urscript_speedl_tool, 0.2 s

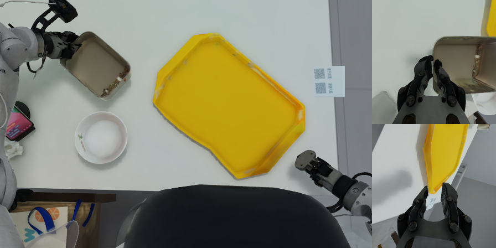R 309 957 80, -60 57 56, -42 -82 38, 32. L -307 938 399, 40 84 35, 75 -8 -66, 2. Camera 1040, 0 98 19, 100 0 0

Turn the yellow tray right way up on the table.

speedl(in_tool([0.000, 0.000, 0.000, 0.00, 0.00, 0.00]), a=5) # right
rq_move(184) # right
speedl(in_tool([0.000, 0.000, 0.000, 0.00, 0.00, 0.00]), a=5) # left
rq_move(255) # left
